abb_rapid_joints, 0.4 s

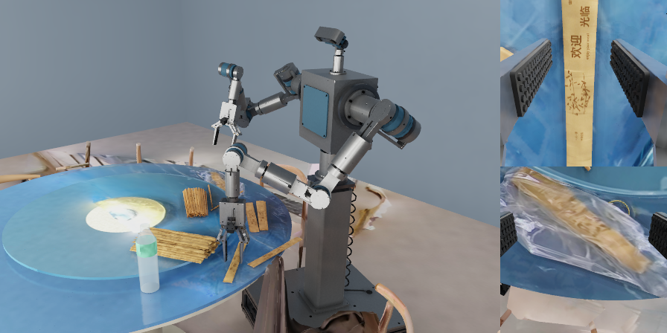R joints 143 -47 -94 -117 71 141 2, 340 -414 168, 24 4 -97, 57 -81 10, 93. L joints -124 -98 118 -81 -9 115 -92, 513 266 1, 0 2 -100, 87 -49 0, 46. Camera 944 1615 850, -32 -88 -34, -94 34 0
T_ROB_R: MoveAbsJ [143.4,-47.0,-93.6,-117.3,71.3,141.4,2.1], vmax, fine, tool0;
T_ROB_R: g_MoveTo 92.7;
T_ROB_L: MoveAbsJ [-123.5,-97.8,118.4,-81.3,-9.3,114.5,-92.3], vmax, fine, tool0;
T_ROB_L: g_MoveTo 45.8;

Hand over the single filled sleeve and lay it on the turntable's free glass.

T_ROB_L: MoveAbsJ [-122.6,-95.9,121.0,-80.0,-12.2,111.1,-94.0], vmax, fine, tool0;
T_ROB_L: g_MoveTo 46.1;
